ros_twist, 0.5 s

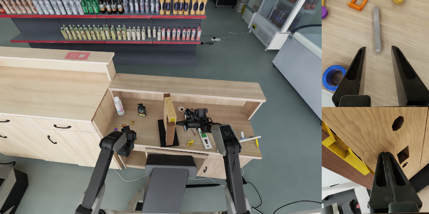R 487 -88 214, 27 89 -36, 87 -38 -30, 0. L 506 259 43, 82 26 -51, 29 -96 -1, 29. Camera -59 5 1013, 65 1 -76, 1 -100 0

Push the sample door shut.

right_twist: {linear: {x: -0.006, y: 0.019, z: -0.004}, angular: {x: 0.00, y: 0.00, z: 0.00}}
right_gripper: {position: 0.000}
left_twist: {linear: {x: 0.000, y: 0.000, z: 0.000}, angular: {x: 0.00, y: 0.00, z: 0.00}}
left_gripper: {position: 0.028}
